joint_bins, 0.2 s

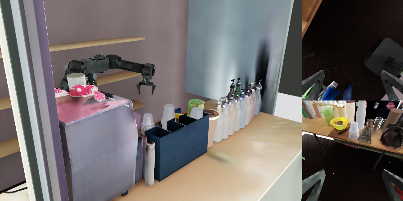R joints -32 44 -8 -131 -59 -13 88, 510 -290 288, 84 31 -44, 34 -94 0, 99. L joints 81 -29 -71 78 80 -9 -86, 660 112 162, 16 -22 -96, -82 -58 0, 99. Torso joints 13. Base. Camera 2118 -1247 829, -67 65 -34, 70 72 0

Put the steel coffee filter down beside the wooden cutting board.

128 128 128 128 128 128 128 252 128 128 128 128 128 128 128 253 128 136 126 128
